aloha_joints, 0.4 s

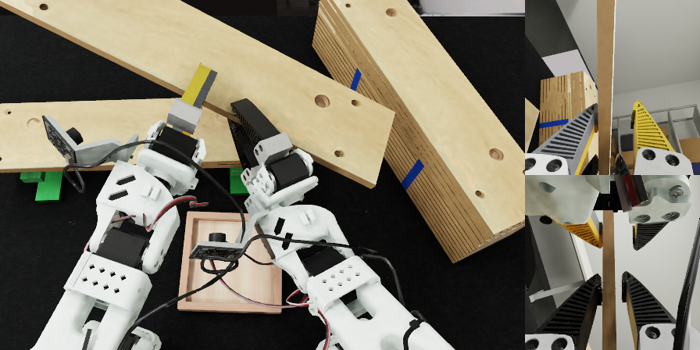R joints -29 -37 71 -44 -9, 221 0 217, 86 47 18, -5 -27 96, 8. L joints 13 -51 57 -4 -13, 235 36 227, 95 -31 -3, -6 -28 96, 21. Camera -13 -6 573, 43 -3 -90, 0 -100 3
[0.220, -0.883, 0.997, -0.076, -0.232, 0.19, -0.505, -0.641, 1.239, -0.762, -0.159, 0.07]

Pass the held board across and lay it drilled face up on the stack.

[0.196, -1.149, 1.151, 0.049, -0.232, 0.25, -0.482, -0.637, 1.230, -0.771, -0.157, 0.00]
